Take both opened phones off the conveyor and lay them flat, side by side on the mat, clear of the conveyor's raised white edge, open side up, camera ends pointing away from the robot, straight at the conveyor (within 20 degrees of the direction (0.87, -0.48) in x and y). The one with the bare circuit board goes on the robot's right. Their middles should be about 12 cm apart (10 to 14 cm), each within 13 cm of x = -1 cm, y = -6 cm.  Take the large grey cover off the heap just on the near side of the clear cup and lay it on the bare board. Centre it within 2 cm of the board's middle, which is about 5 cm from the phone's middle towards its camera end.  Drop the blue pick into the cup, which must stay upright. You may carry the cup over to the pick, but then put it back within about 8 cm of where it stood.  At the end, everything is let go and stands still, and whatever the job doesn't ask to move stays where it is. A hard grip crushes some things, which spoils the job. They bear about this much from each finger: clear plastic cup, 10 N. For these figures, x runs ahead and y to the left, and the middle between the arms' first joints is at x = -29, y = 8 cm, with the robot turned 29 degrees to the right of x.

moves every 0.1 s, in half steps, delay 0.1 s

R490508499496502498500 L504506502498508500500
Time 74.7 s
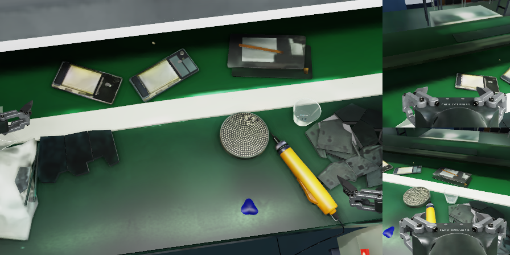C569 R584715316466561572591501542102e601671173 L408716351509561579599502487102e381659204

R480514498492504497500 L507514505496518502500
R466518500492504497496 L505520511494526503500e465438542
R462522500491506495495e523496511 L507528513492532503500e468442553
R450528498487508494493e611442529 L501532512489534505500
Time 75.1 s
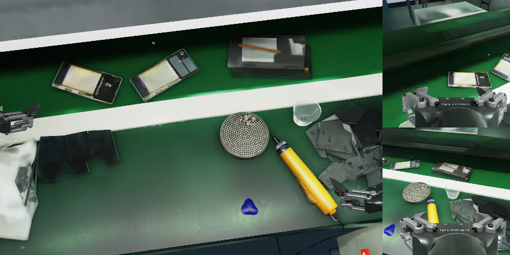C569 R581719315471566569593501538101e604670175 L412718352521564574596502471102e378654209

R440532493483506494495 L503534512489534505500
R438540483477504493494e682412612 L504530515491534505500
R438538481477504491500e647444636 L506530515491534505500
R442530483479504491494 L506528517489534507500e506514567
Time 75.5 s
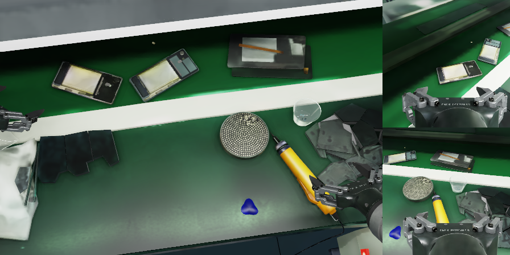C569 R572726315480575563596501529093e628659188 L415724354537570561584502446102e377654220

R443522489483504494495 L508526517489534507500e509512574
R448516494483506494493e539528631 L508522519491534509495
R448514496482508496495e519542627 L508524517491534509495
R452508500484506496494 L510520519491532509495
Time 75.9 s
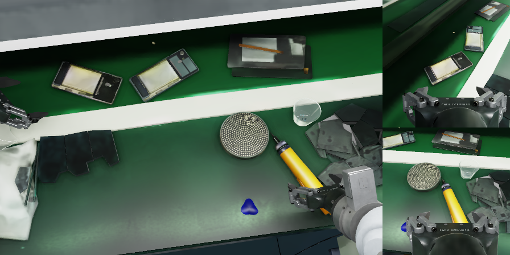C569 R563732311487585551597501522086e641662214 L418730357547576545567502425100e379657234

R454512499484508496500 L508520519491532511500
R454512499482510496494e462572584 L510516519492534513500
R454510499482510498495e454570579 L510516519492534513500
R457510503484510498493 L510516517492534513500
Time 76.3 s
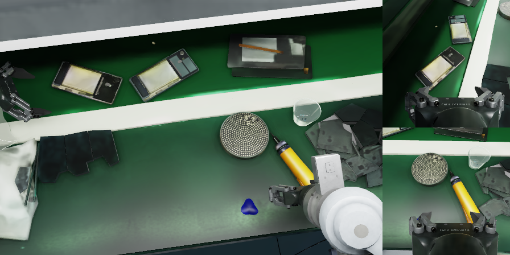C569 R554735309494592539599500515080e637674234 L421733360550583527545502411096e384658251

R456512499482510500495 L510516519492532515500
R460512499482510498494e525414702 L512518521494532515491
R483510510485508490500e509408682 L516518522496532516491e536474575
R479512506485508494494 L516520522496532516493e538470573
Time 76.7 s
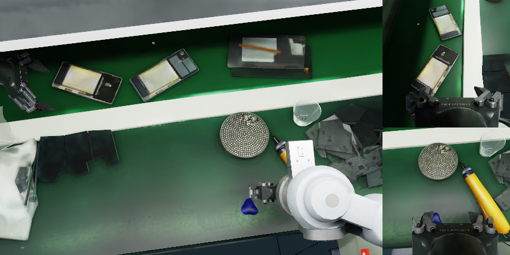C569 R545737307496597525600502507073e635671261 L425737363545589511521502402091e392657267

R475512507484510496495 L515518524496534518500
R472514501482510498489e468468585 L521524529498534518500
R475512505482510498491e468476569 L526524533500534518500
R483510506486508498494 L522524533500528516500
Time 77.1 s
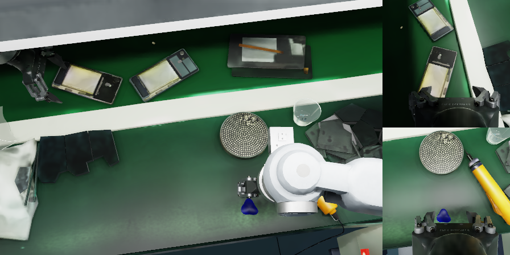C569 R539740305499599512600501499064e630663281 L430741369535594500495502400087e402652281

R487508507492506499500 L521520531499520512500e556478553
R492508501492506499500e488480531 L512518521499514508500e545478542
R492504501494504499500e490468535 L504514519501512508500
R499500510 L501508510500506504500
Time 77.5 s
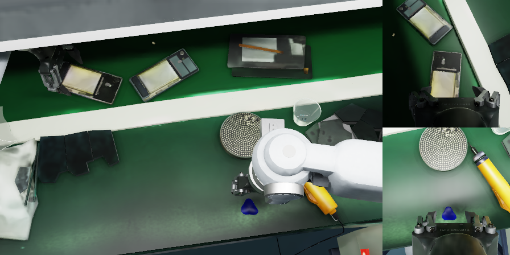C569 R537742305500600504600500495060e627661288 L435745374528596495480501402087e413650291

R498502504498502500500 L505504509500506504500
R496504500496504500500e495474522 L503504510502506504500
R494502501e495466528 L507506511502506504500
R497500508498500500500 L505506509502506504500
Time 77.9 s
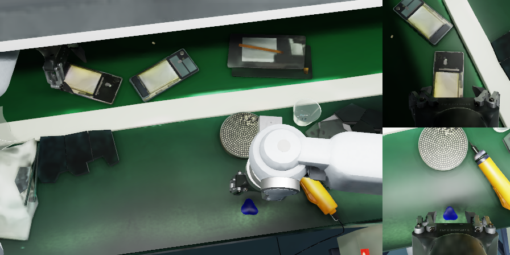C569 R536742305500600502600500493060e625657292 L436746376525597494475501403087e418649294

R498502502 L503504508500506504500e520486514
R498502502498502500500 L503504508500506504500e522484517
R496502502e493472521 L501504510502504504500
R498502502498502500500e493464525 L499504506
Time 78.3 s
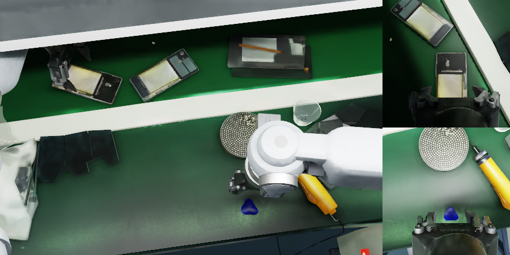C569 R535743305500600500600500493060e625654294 L438747378522597493471500404087e422647297

R501500506
hold
hold
hold
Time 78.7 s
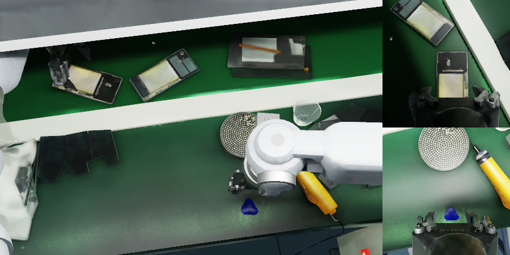C569 R535743305500600500600500492060e624650297 L438748378522597494471500404087e423647297

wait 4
R502504500500500500491 L500502500
R502508500500500500491 L502506498
R502512500500500500493 L502510498
R502510498e499484508 L502510496
R502510496500500500490e499480512 L502510496
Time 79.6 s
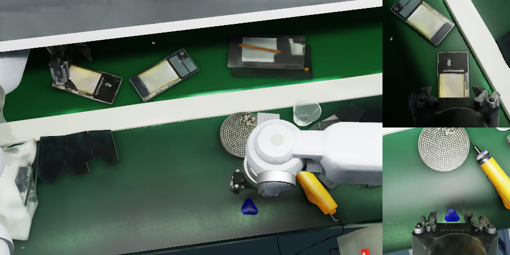C569 R535744305500600499600500492052e624650297 L438748378522597494471501404087e423648297

R504508502500500500491 L500512496
R504512500500500500493 L503514494
R504508500 L501510494
R504510498500500498490 L500510496
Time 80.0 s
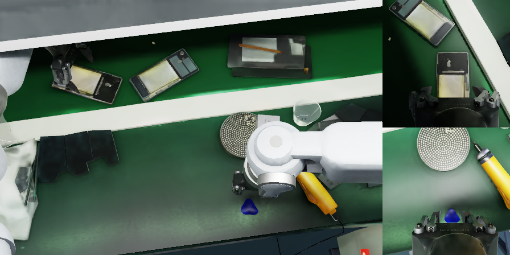C569 R535746305500600500600500492043e623648298 L439750378522597494470501404087e424648297

R504512498500500500491e497490508 L500512496
R502514498500498500494e497488508 L500514496e502494502
R504506500 L500510496e502492504
R502508500500500500490 L494506499
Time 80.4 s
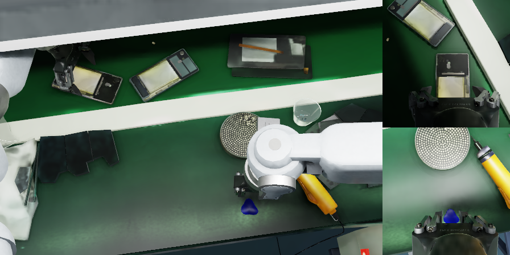C569 R536748305500600499600500492034e623647299 L439752377522597494471501404087e425648297

R502510502500500500490 L498508500
R504512500500500498493 L500512498
R502510498 L500510496
R500510496 L500510498
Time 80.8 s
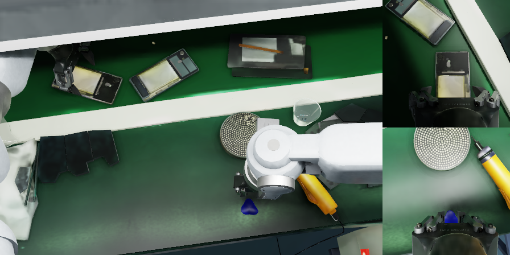C569 R536750305500600500600500492025e623647299 L439753378522597494470501404087e426648298

R502512498e498494504 L500510498
R502514498e497494506 L500514496
R502508502 L498510496
R502506500 L498506498
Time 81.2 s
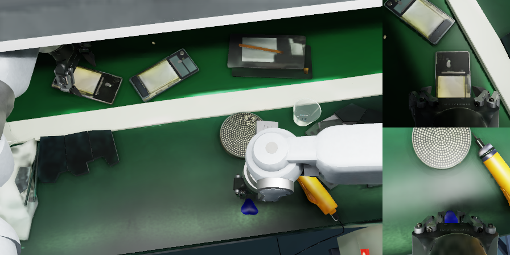C569 R536752305500600499600500492025e622647300 L439755378522597494470501404087e427649298

R500506500 L498504498
R500508500 L498504498
R500508500 L498504498
R502510498 L498504498
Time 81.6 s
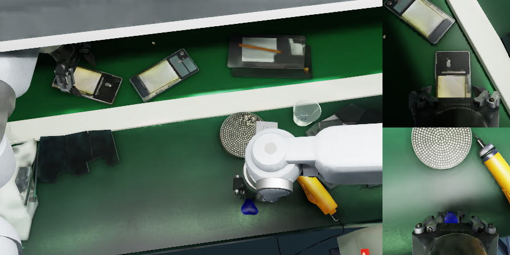C569 R536753305500600500600500492025e622647300 L439755378522597494470501404087e427649298

R502510498
R500500500 L500500500
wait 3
R500502500
R500504500
R502504498
R502504498
R502504498
R502504498
R502504498
R502504498
R502504498
R502504498
R502504498
R502504498
R502504498
R502504498
R503504492 L500502500
R504504486 L500502500500498500500
R504504482
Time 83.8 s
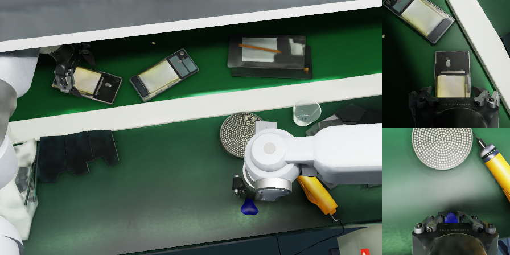C569 R536753306500600500600500492025e621648300 L439755377522597494471500404087e428649298

R503504478
R503504476 L498502498500498500475
R503504476498498498500 L498502498500498500475
R505504476498494498500 L500502500500500500482
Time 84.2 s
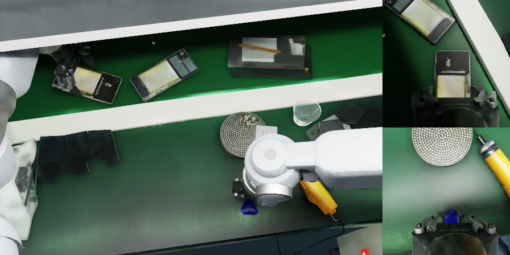C569 R535753303500600501600500492025e621648300 L439756377522597494471500404078e427650298

R503504476498492498500 L502500500500500500486
R503504474498492500500e497492506 L500500500500500500486
R503504474498492500500e497490506 L500500500500500500486
R503504474498492500500
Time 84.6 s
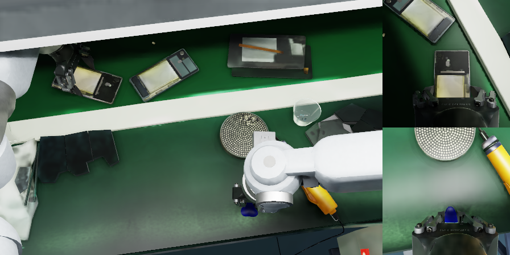C569 R535753301501600501600500496025e621647301 L439756377522597494471500404077e427650298

R503504474496492500500
R503504472496492500500
R503504472498492500500
R503504472498492498500
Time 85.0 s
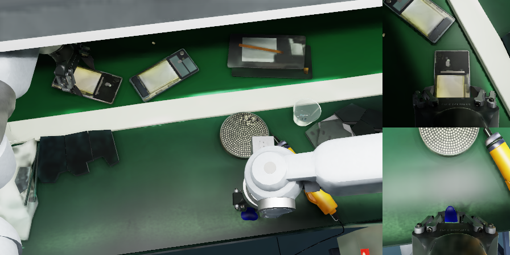C569 R535753299500600501600500501025e621647301 L439756377522597494471500404077e427650298

R504504470496492498500e495492507
R504504470496492500500e495490507
R505504470496492500500
R506504468496492500500
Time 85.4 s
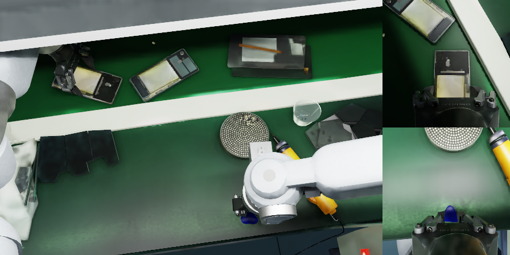C569 R535753296501600502600499506025e620646302 L439756377522597494471500404077e427649298

R506504468496492500500 Le500490504
R506504468496492500500 Le500490504
R506504468496492500500
R506504466496492498500e493492509
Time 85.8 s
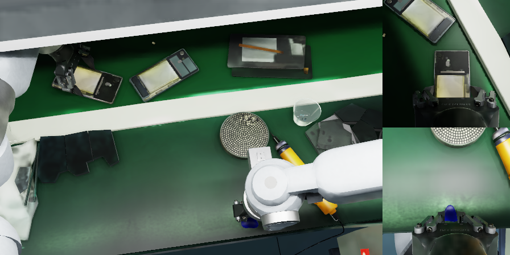C569 R536753294500600502599500510025e620645302 L439756377522597494471501404077e427649299

R506504466496492498500e491490511
R506504466496492500500
R506504468496492500500
R507504471494494499500
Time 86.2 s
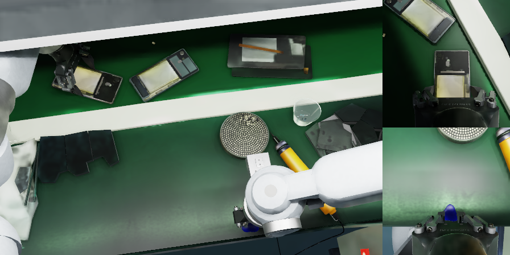C569 R536753291500600502599499515025e619644304 L439756377522597494471501404077e427648299

R507504471494496499500
R507504471
R507504473e493494507
R507504479e493494507
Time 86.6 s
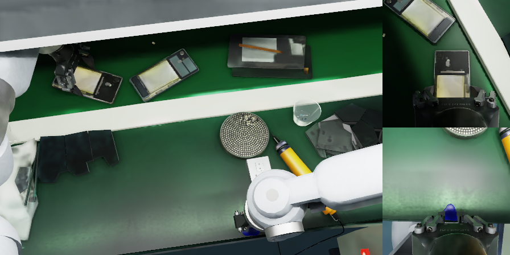C569 R536753289500600502599500516025e619644304 L439756377522597494471500404077e427648299

R506504481
R506504481
R506504481
R506504481
R506504481
R506504481
R506504481
R506504481 L500476500500496500490
R506504481 L500452498500492500490
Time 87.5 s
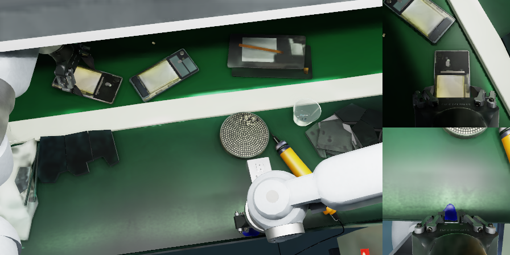C569 R536753289500600502599500516025e619643304 L439755377522597494472500404077e425648298

R506504481 L512442483502486498490
R506504481 L531448461502480496490
R506504481 L538460454501484494490
R506504481e491494509 L544466453501486494490
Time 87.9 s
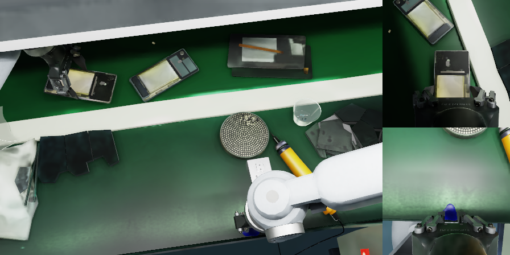C569 R536753289500600502599500516025e618642304 L438747371522597496486499401077e409642291

R506504481e491492509 L541472446503480494490
R506504481 L535476440503478494490
R506504481 L538476438501476490490e439486440
R506504481 L541476438501474488490e443490437
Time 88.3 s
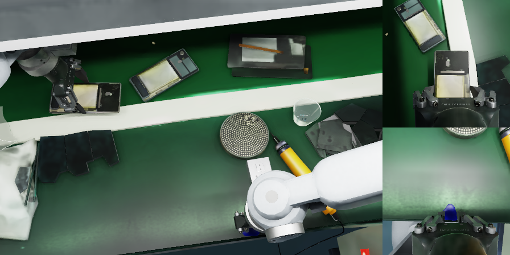C569 R536753289500600502599500516025e618641305 L444742359526597500503500400077e396639280

R506504481 L523482456503482494490
R506504481 L527484457503480490490
R506504481 L532478453506470487490
R506504481 L523480442506468485490
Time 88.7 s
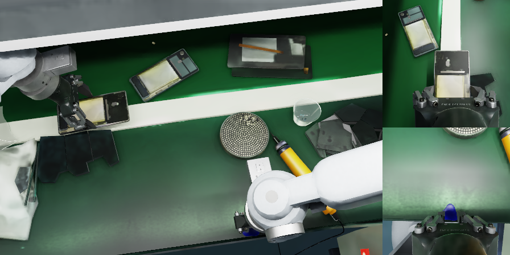C569 R536753289500600502599500516025e618641306 L448739349532595507522500402077e386639268

R506504481e491496507 L531480445506470485490
R506504481e491494507 L528480449508468485490
R506504481 L528480451508468485490
R505504474496488498500 L526482453508468487490e472488426
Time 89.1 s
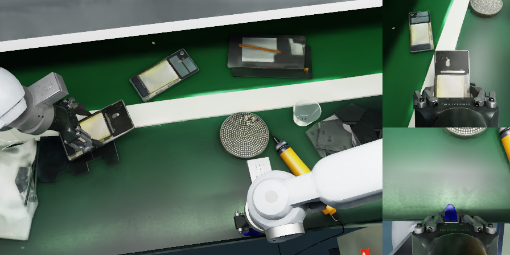C569 R536753289500600502599500516025e617640306 L452736338538590520546500411077e378640251

R505504470496476498500 L527484455510468487490e478482433
R506504466496472498500 L528490453509468491490
R506504464494474497500 L530494449505466495490
R508504469494484499500 L537492456504466496490
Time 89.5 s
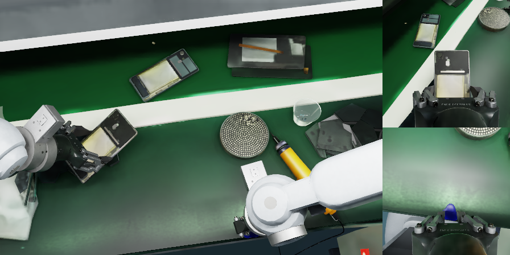C569 R536753288501600503595499530025e615639308 L456735329538586534567500426077e374638237

R507504475494494499500 L537496462502466498490
R507502477 L538500464498466502490
R507502479 L538502470496466504490e509520529
R507500479 L543506475493470505490e516526552
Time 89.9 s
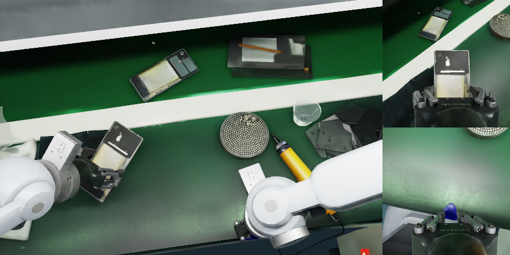C569 R536753287500600502594499534025e615638308 L461736321526587542585500448077e374642235

R506496483 L539512480489470507490
R506494485496502500516 L542514485485470506490
R503492490500504500516 L540516489485470506490
R503494492500514500517 L537516494483470506490e545536582
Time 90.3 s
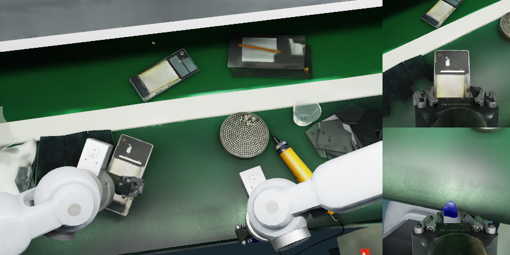C569 R537752284501600500594499534033e615639308 L469739315513592537595500469077e379649247

R499496488500520500509 L531520494481468506490e547526582
R502500484500522500511 L528520499483470504490
R500500482498522502508 L527524497484470502490
R502498486498514502505 L514514504492482503490
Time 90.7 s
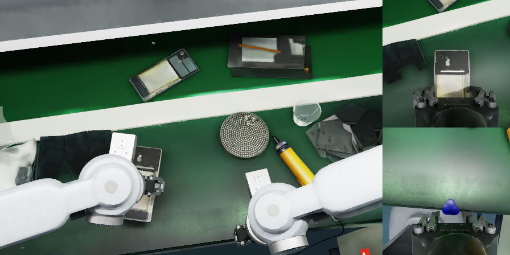C569 R537752283501600500598499520049e616640307 L476744311503597525600499491077e388656261

R501500492 L505518509498490502490e515496526
R501504494 L501522506500490502490e510490521
R500504496500502500500 L499522506500490502490
R500504498 L499518506500492500490
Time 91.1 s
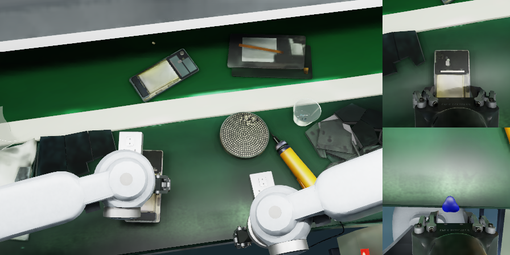C569 R537752281500600500599500516051e617641306 L477748311500597522600500500077e392657266

R500504498 L499516506500494500490
R500502498500502500500 L501510506e506488517
R500504498 L501508506e504484519
R500506498 L497506508
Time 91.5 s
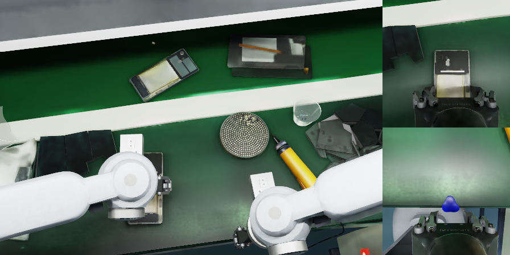C569 R537753281500600500599500515051e617642306 L478751311500598522600499503077e393658267

R500508500e493496505 L497508508502498502490
R500508500e493496505 L499508508
R500504502 L501508506
L499504506e503488512
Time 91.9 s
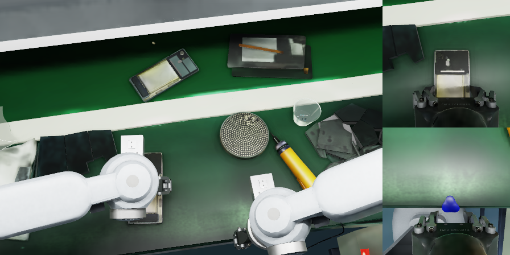C569 R537754281500600499599500514051e616642306 L477753311499598522600500504077e393657268

L501500508e503486512
L499500508
L499500508
L501500508
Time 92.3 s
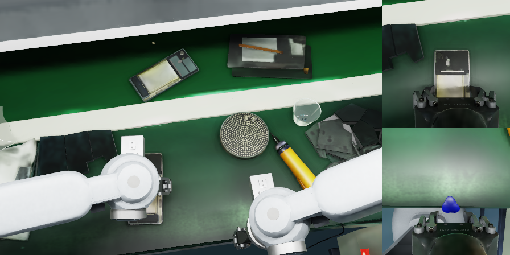C569 R537754281500600500599500514051e616642307 L477754311499598522600500504077e394656270

L501500508
L499500508
L499500508
R500500504 L501500508502498500514
R499500510 L501500508502498500512
R499500508500500500480 L499498506502500500509
R499500506500500500480 L500496502
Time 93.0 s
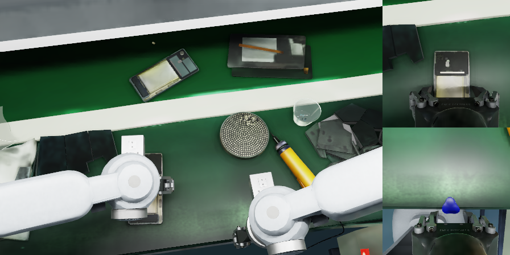C569 R537754282500600499599500514049e616641307 L477754312499597522600500505086e394655270

R500500502500500500486 L498486502e499478512
R500500502500500500495 L498476502e496472514
R500498502500500500495 L501458508500510500500
R500496502500500500495 L501448508500518500500
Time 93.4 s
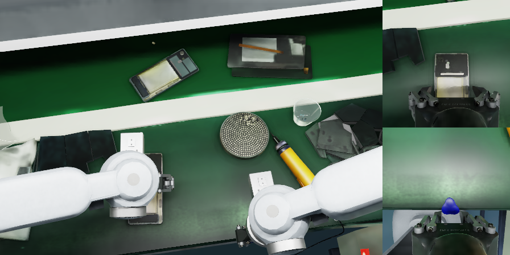C569 R537754282500600499599500514037e616641307 L477750312499597522600500503087e393652271

R500484504500500500505 L501456540508522499500
R499472508 L505470563512526499500
R499472508 L501482559510520499500
R501464522 L499490562510518499500
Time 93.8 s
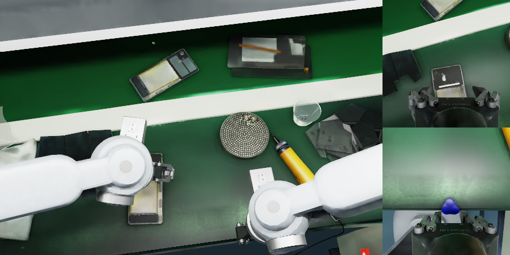C569 R536751283500600499599500514037e617639307 L479743320504596527599500486087e392647272

R504452539500502500500 L500494570514524498500e497474508
R499458540 L495496558512518499500e497470510
R513470544502508500500 L490498547510514499500
R528476552500514500500 L498498552510518497500
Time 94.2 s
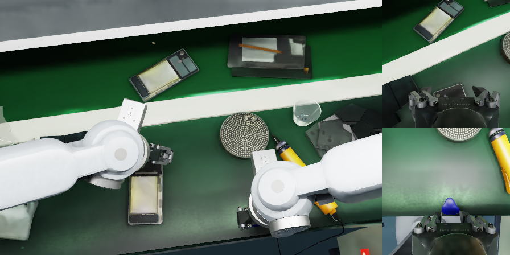C569 R537744289500600499599500513037e620634305 L480742332511594534596500471087e391642274

R533476562502518500500e547488463 L493500556510518497500
R533478562502518500500e543494461 L495500558512518497500e499470510
R535482561500520500500 L495502558513518495500e502462514
R537484561500520500500 L497500560511520495500
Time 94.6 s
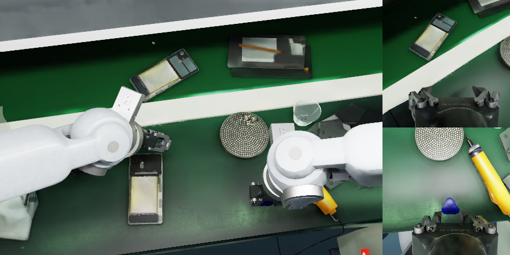C569 R543739300500600499600500501037e628631299 L480742342519590539590499457087e391639275

R538484567502518498500 L497502562508520497500
R536488567502518498500 L498502568508520497500
R536490567500518500500e521508474 L500504568508520497500e523470531
R536492567500518500500e521514474 L498508572504520500500e533464544
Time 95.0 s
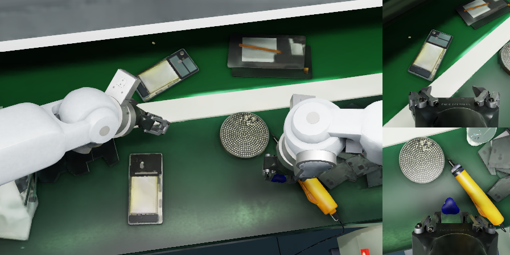C569 R550736313500600499599500489037e632628294 L482742354529587540582499443087e393635278

R538498567500520500500 L501508577504522502500
R535498563500518500500 L499508580504522502500
R537502565500518498500 L499512576500520504500
R534502568500518500500 L503512581497520506500e573478561
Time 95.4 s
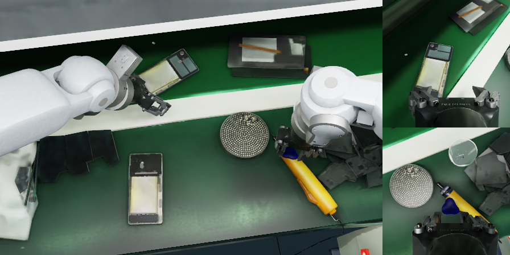C569 R557736326500600499597500476037e635630291 L484744367536586535571499429087e401631287

R532504568500516500500e500520496 L503512579497518508500e583478562
R530504568502516500500e498526498 L495510574499514508500
R530508556500516500500 L493508558499512506500
R525506547500514498500 L497506546499508506500
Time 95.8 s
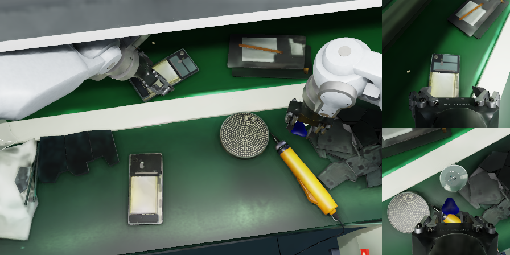C569 R563736339499600500594500466037e635632291 L486747379537589527560499420087e415628297

R520506539500510498500 L498508536500506504500
R512504520 L500504520
R510504517498504500500e498520496 L495502511e515490508
R508502517498504502500e498522498 Le513486508
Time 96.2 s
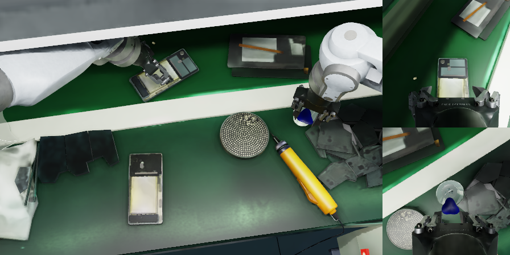C569 R566737346500600500592500460037e634633292 L486748385536590525557500418087e422629301

R510504517500506500500
R509504513 L500498504
R507504511500504500500
R507504509
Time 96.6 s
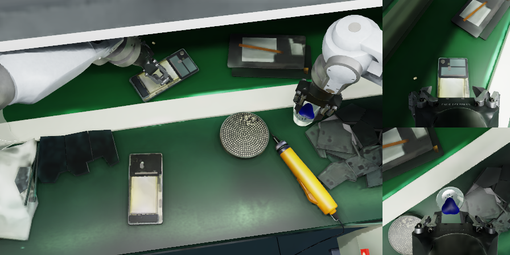C569 R568737349500600500590500457037e633635292 L486748385536590525557500418087e423627301

R505502509
R503502508498502500500e498520498
R503502508e498522498
R502504502 Le509492505
